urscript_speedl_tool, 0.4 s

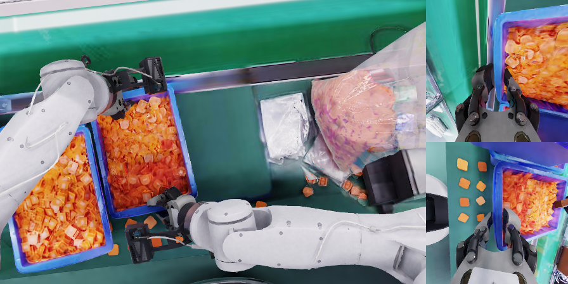R -108 1068 78, -59 77 24, -20 -42 88, 21. L -178 1064 306, 24 93 27, 23 21 -95, 21. Camera 1151, 0 98 19, 100 0 0

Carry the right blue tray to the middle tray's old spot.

speedl(in_tool([0.013, -0.009, 0.016, 0.00, 0.00, 0.00]), a=5) # right
rq_move(255) # right
speedl(in_tool([-0.022, 0.007, 0.005, 0.00, 0.00, 0.00]), a=5) # left
rq_move(255) # left
